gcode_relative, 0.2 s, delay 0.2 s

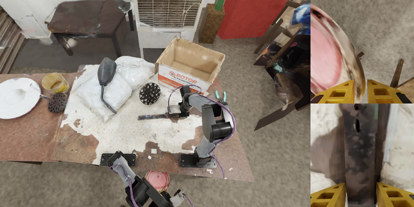R 290 -140 58, 1 19 -98, 99 10 3, 29. L -174 -26 -3, 45 23 -86, -77 -39 -50, 9. Camera -88 16 950, 46 1 -89, 1 -100 0

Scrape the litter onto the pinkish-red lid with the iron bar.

T1 G91 G1 X-21.5 Y-6.0 Z-1.7 A0.0 B-0.1 C-0.5 S0.0
T2 G91 G1 X0.4 Y-0.6 Z-0.2 A-0.2 B-0.1 C-0.1 S0.0
